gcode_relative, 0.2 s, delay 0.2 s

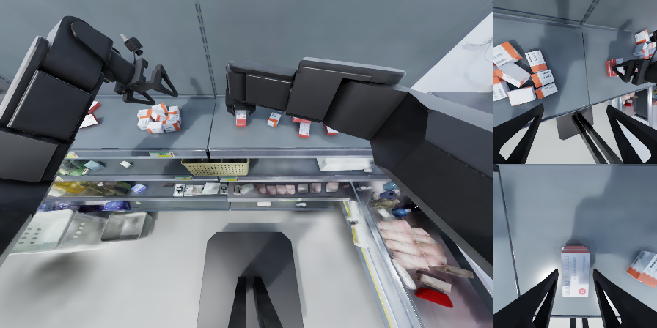R 663 41 45, 25 1 -97, 1 -100 0, 53. L 605 279 151, 32 -38 -87, -13 -92 36, 99. Base. Camera 216 24 409, 51 0 -86, 0 -100 0

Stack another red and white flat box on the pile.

T1 G91 G1 X8.8 Y-52.4 Z14.9 A-0.2 B-0.5 C0.7 S63.8
M100 (base) 0.0 0.0 0.3
